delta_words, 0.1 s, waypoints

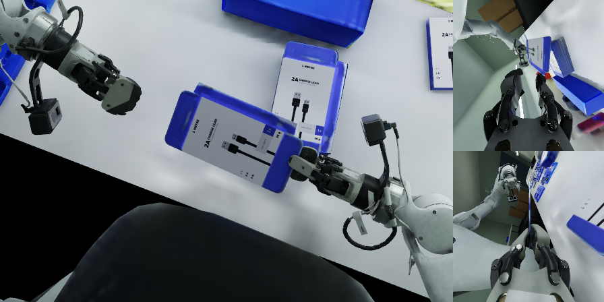R 111 844 112, -91 6 42, 22 91 34, 2. L -150 788 205, 81 33 -49, -4 86 51, 25. Camera 1037, 0 99 15, 100 0 0

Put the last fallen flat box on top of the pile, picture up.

R down 11 near 7 tipnear 3 cw 8 tipleft 2 close 2 L near 1 cw 1 open 1
